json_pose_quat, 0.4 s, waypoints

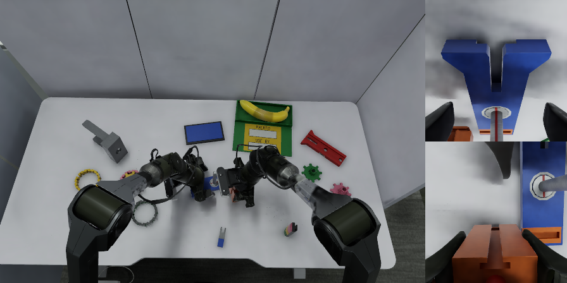R 314 -50 55, -6 25 -97, 97 25 0, 46. L 350 37 31, 13 -47 -87, 97 26 1, 80. Camera 17 27 952, 46 0 -89, 3 -100 2
{"right": {"position": [0.314, -0.050, 0.055], "rotation": [0.104, -0.608, -0.783, -0.081], "gripper": 0.046}, "left": {"position": [0.350, 0.037, 0.031], "rotation": [0.203, 0.589, 0.767, -0.152], "gripper": 0.080}}

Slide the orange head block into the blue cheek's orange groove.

{"right": {"position": [0.315, -0.050, 0.055], "gripper": 0.000}, "left": {"position": [0.350, 0.026, 0.017], "rotation": [0.204, 0.592, 0.763, -0.158], "gripper": 0.076}}
